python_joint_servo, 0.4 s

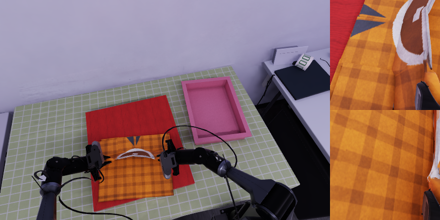R joints 29 85 -50 55 26 -115, 296 -36 146, 39 62 -68, 87 1 50, 12. L joints 8 92 -62 -52 65 115, 336 183 150, 20 -66 -73, -98 -15 -14, 12. Camera 10 16 1015, 50 -13 -86, -24 -97 0
right.servo_j([0.513, 1.478, -0.881, 0.966, 0.457, -2.006])
right.gripper.move(0.012)
left.servo_j([0.133, 1.612, -1.083, -0.902, 1.130, 2.014])
left.gripper.move(0.012)

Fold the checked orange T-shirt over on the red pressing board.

right.servo_j([0.511, 1.477, -0.886, 0.960, 0.460, -2.002])
right.gripper.move(0.000)
left.servo_j([0.135, 1.611, -1.083, -0.900, 1.131, 2.014])
left.gripper.move(0.000)
